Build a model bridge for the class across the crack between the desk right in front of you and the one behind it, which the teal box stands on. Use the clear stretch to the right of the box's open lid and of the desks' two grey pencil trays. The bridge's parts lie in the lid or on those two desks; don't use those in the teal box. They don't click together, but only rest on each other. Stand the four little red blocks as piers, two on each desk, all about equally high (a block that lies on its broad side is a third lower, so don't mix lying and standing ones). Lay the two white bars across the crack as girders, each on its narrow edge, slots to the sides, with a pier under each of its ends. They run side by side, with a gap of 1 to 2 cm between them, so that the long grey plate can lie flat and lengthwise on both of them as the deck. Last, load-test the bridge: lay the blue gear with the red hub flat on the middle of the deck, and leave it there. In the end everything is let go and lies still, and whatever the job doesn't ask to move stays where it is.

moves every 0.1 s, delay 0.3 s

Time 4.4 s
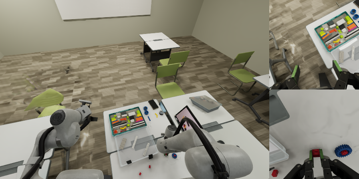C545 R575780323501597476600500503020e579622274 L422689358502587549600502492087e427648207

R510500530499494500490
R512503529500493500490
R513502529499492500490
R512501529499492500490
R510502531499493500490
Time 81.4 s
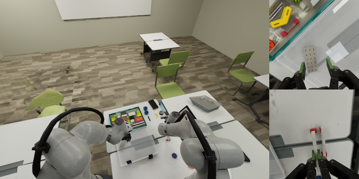C545 R582773364499600501596500527008e578624283 L482772349504600499595496471060e435622285

L495502497
L495502497500500501500
L496502497500501501500
L496502497501501502500
L497502498
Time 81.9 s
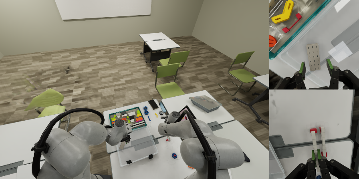C545 R582773364499600501596500527008e578624283 L479774347500600499595500470060e435622285

hold
hold
hold
R500503501
R500506501
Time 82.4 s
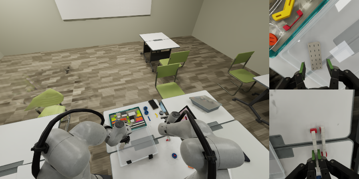C545 R582773364499600501596500527008e578624283 L478775346498600500595502469060e435622285

R500507501
R499508502
R499507501
R500507501
R500508501
R500508501
R500507501
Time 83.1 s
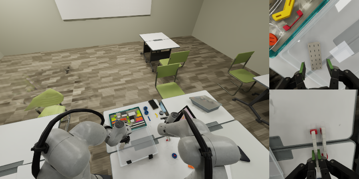C545 R582776364500600500596500527008e577625286 L478775346498600500595502469060e435622285

R500506501
R500505501
R500505501
R500504502
R500502501
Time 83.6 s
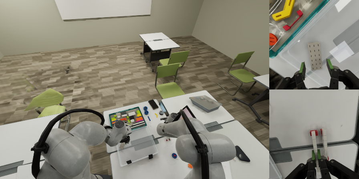C545 R582779364499600500596500527008e575626289 L478775346498600500595502469060e435622285

R500502501
hold
hold
hold
hold
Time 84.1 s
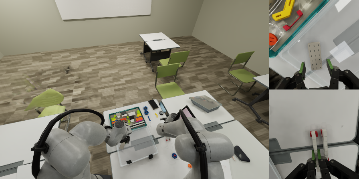C545 R582780365499600501596500527008e575627290 L478775346498600500595502469060e435622285

R500500500500500500514
R500500500500500500505
R500496500
R500492500
R501476499
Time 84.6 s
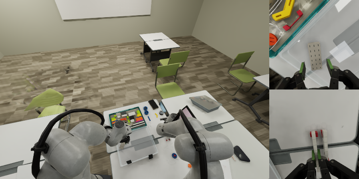C545 R582780365499600501596500527016e575626289 L478775346498600500595502469060e435622285

R501463498
R500465497500500500537
R500479496500500499537
R500496498500500499535
R500500499499500499526
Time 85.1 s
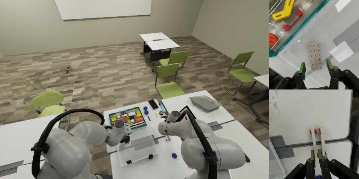C545 R582767365499600502596501527015e579624282 L478775346498600500595502469060e435622285

R500500499499501500518
R501500499500500500509
R500500500
hold
hold
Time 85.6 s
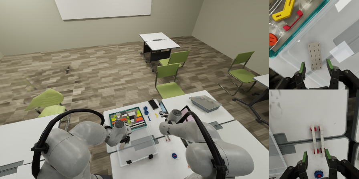C545 R582766365500600501596500527050e582623277 L478775346498600500595502469060e435622285

hold
L500507500
L500512499
L500514500
L500511501
L500508502
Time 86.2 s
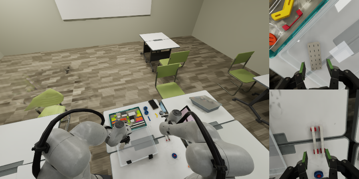C545 R582766365500600501596500527050e582623277 L478777346499600500595501469060e437622285

L500508502
L501507501
L500506501
L499506502
L499505502
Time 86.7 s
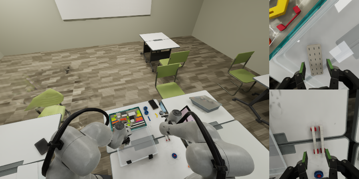C545 R582766365500600501596500527050e582623277 L478781346499600500595501469060e445624287

L500504502
L500502501500500500460
L499501502500500500460
L499501501500501500460
L499501501500501500460
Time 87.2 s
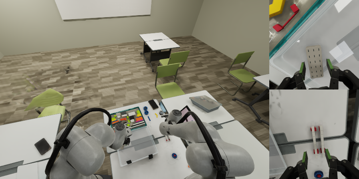C545 R582766365500600501596500527050e582623277 L478783346499600500595501469058e448625288

L499501501500500500463
L499501501500500500464
L499501501500500501464
R508490499 L500496501500500501464
R515481499 L501492501
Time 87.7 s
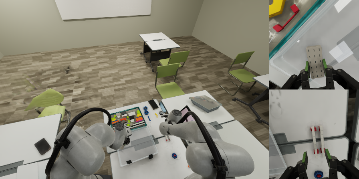C545 R582766365500600501596500527050e582622276 L478783346499600500595501469037e448625288

R522472499 L505486501
R523472499 L508483501499499499490
R522474500 L508483501
R522474500 L512488502500498500490
R523473499 L516493503500497501490
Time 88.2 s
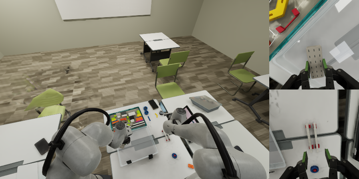C545 R590757364499600502596500527050e587621269 L480779347499600500595501470037e444624287

R523472499 L519495503500497501490
R515481499 L513497502
R514482500 L513498503499498500490
R518479500 L516499503499497500490
R525470500 L524499505500497500490
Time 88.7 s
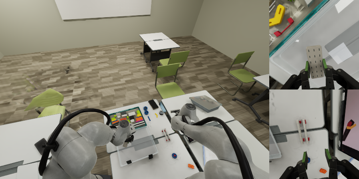C545 R601743364499600502596500527050e592621258 L487774348498600501596502473037e443623285

R516479499 L516500503
R514483500 L516500504500497500490
R518480501 L522499505499496500490
R519477500 L524499504499497501490
R517478498 L526500504500496501490
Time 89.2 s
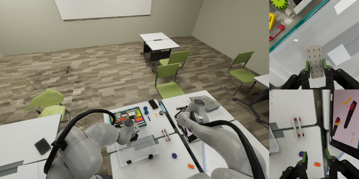C545 R609733363500600502596500527050e595622252 L495774350499600500598501479037e449625285

R516480500 L528498506500495500490
R519478501 L535498507499495500490
R516479500 L535500508499495500490
R511485500 L534499508500495500490
R511486500 L533498507500495500490
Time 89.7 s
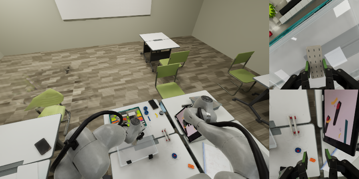C545 R620721363500600502596500527050e596622249 L510773352499600500599501487037e458628285

R510487500 L534498507500495501490
R509489500 L534499507499494500490e518511506
R506491500 L534499507499494500490e516511507
R506492500 L533498508499495500490
R505493500 L533498508500495501490
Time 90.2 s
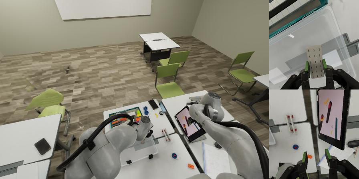C545 R625715362500600502596500527050e596622248 L526773355499600500600501495037e468633286

R505494501 L535499506500495501490
R502497501 L534498507500495500490
L534498508500495500490
L534498508500495500490
L534499507499494500490
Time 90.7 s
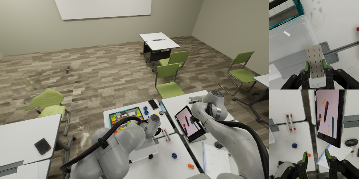C545 R627711362500600502596500527050e596622248 L544773358498600500600502505037e477639288

L534498507499494500490
L534498508499495501490
L533498508500495501490
L532498508500495500490
L528498507500496500490
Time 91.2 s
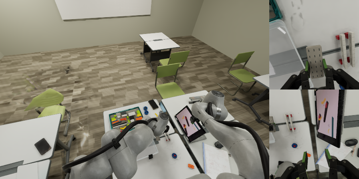C545 R627711362500600501596500527050e596622248 L563772362499600500599501516037e487649290

L524498506499497500490
L514499503
L511499503499498500490
L512498503500497500490
L511498502
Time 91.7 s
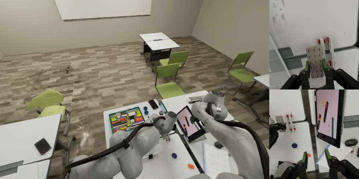C545 R627711362500600501596500527050e596622248 L577772365499600500598502522037e493658292

L509499502
L508498502500499500490
L508497502
L507499501499499500490
L507499502
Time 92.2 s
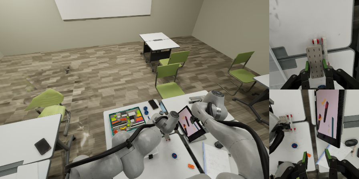C545 R627711362500600501596500527050e596622248 L581771366499600500597501525037e495662293

L507499503500499500490
L506499502
L506499501500499501490
L504498501
L502498501
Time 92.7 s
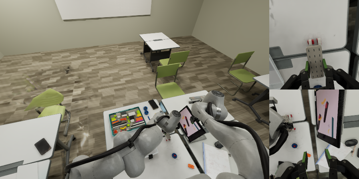C545 R627711362500600501596500527050e596622248 L585772366499600500596501527037e497665295

L499498501
L499498501
hold
hold
hold
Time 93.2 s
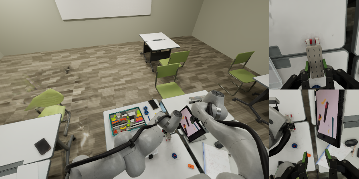C545 R627711363500600501596500527050e596622248 L586771367498600499596502527037e497667295

hold
L500503500
L500506500
L500506500
L501507500
L501507500
L501507501
L502506501
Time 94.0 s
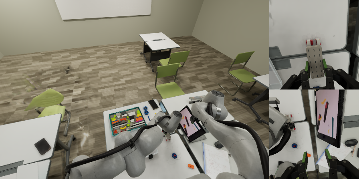C545 R627711363500600501596500527050e596622248 L585773366498600499596502527037e498667295

L502505500
L502504500
L502504501
L501501501
hold
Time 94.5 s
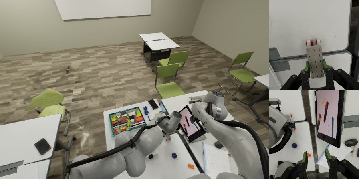C545 R627711363500600501596500527050e596622248 L585776366498600499596503527037e498668295

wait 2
L501501500500500499514
L501501500500500499514
L500497500500500500514
L500492500500500500509
L499476500
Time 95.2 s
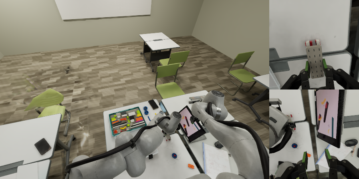C545 R627711363500600501596500527050e596622248 L586776367499600500596502527042e498668295

L498463500
L498466499500500501524
L498480499500499501524
L500497500500499501523
L500500500500500500513
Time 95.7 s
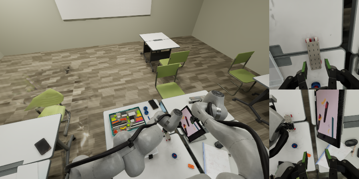C545 R627711363500600501596500527050e596622248 L586763367499600499596501527052e496664295

hold
hold
hold
hold
L503505489500504500500e500498496
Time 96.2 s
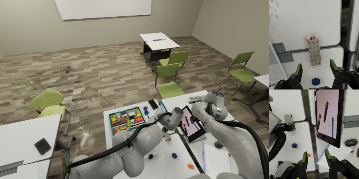C545 R627711363500600501596500527050e596622248 L586762367499600499596502527076e495662293

L511519459500514501500e500494490
L520532422501525501500e500489482
L524534397501531500500e498485478
L518525401501530499500e496485481
L509512436500521499500e495489490
L502503479500508499500e497495498
L499500503
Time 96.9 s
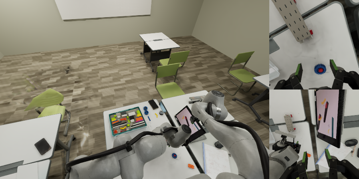C545 R627711363500600501596500527050e596622248 L595776326498600500598502483076e495659287

L499499504
L501500498
hold
hold
hold
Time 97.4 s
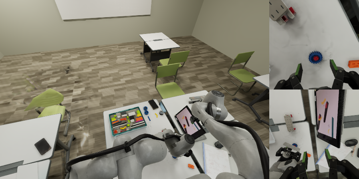C545 R627711363500600501596500527050e596622248 L595776321499600500597501476076e494656285

L500507500500500500491
L500513500500500500491
L500514500500500500492
L501511500
L501507500
L501508500
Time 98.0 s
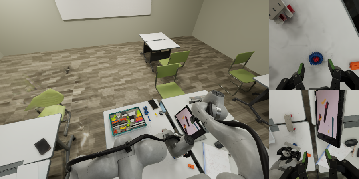C545 R627711363500600501596500527050e596622248 L595780321498600500597502476066e495658285

L501508500
L502506500
L501506500
L501505500
L501504500
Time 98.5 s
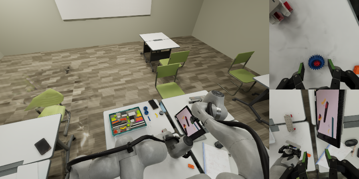C545 R627711363500600501596500527050e596622248 L595784321498600500597502476066e496660285

L501501500500500500460
L501501500500500500460
L501501500500500500460
L501501500500500500460
L501501500500500500460
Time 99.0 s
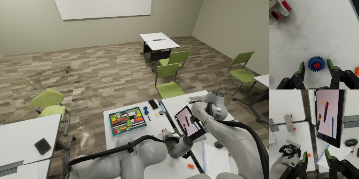C545 R627711363500600501596500527050e596622248 L595785321498600500597502476054e497661286

L500501500500500500460
L500501500500500500460
L500488501
L499475502
L497465510
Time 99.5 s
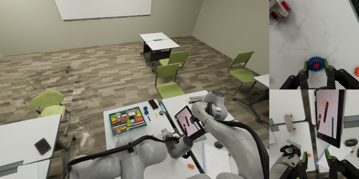C545 R627711363500600501596500527050e596622248 L595785321498600500597502476044e497660286

L493467517
L492479524
L493485526
L494490529
L493494530
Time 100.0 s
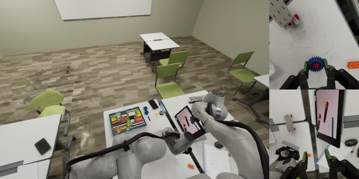C545 R627711363500600501596500527050e596622248 L594772327499600500597501476044e493656287

L493498531
L493500531
L494499531
L494498531
L494498530
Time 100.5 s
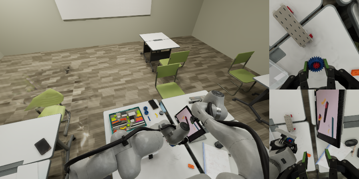C545 R627711363500600501596500527050e596622248 L590770342498600500597502476044e492656292

L495499526
L496499519
L498498514
L498497512
L498497512
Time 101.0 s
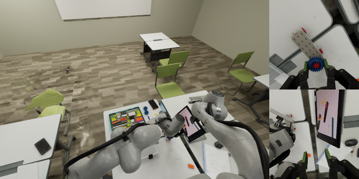C545 R627711363500600501596500527050e596622248 L587770357498600500597502476044e492660299

L498498510
L498498508
L499498505
L499498506
L499498506
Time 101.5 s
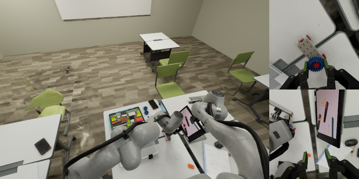C545 R627711363500600501596500527050e596622248 L586769364498600500597502476044e492662301

L498498507
L499498505
L500499502
hold
hold
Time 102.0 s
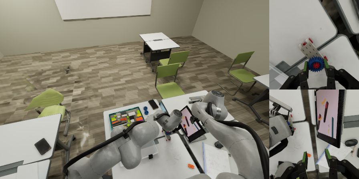C545 R627711363500600501596500527050e596622248 L586769367498600500597502476044e492663303

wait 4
L499502500
L499505500
L500506500
L501506501
L501507501
L501506501
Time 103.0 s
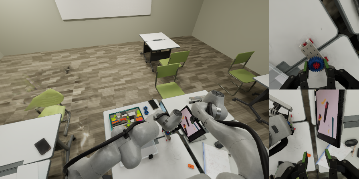C545 R627711363500600501596500527050e596622248 L585770367498600500597502476044e492664303

L501506501
L501505500
L501504500
L501504500
hold
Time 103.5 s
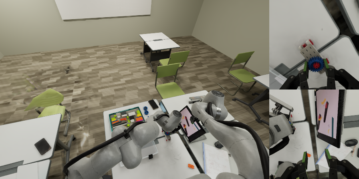C545 R627711363500600501596500527050e596622248 L585773367498600500597502476044e492665303

hold
hold
hold
L501500500500500500514
L500500500500500500514
L500496501500500500514
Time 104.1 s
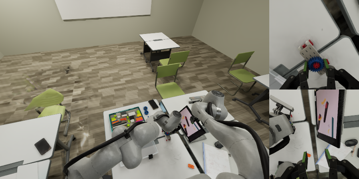C545 R627711363500600501596500527050e596622248 L585774367498600500597502476044e493665303

L500492501500500500508
L500476500
L499463499
L498448500500500501517
L497445500500500501517
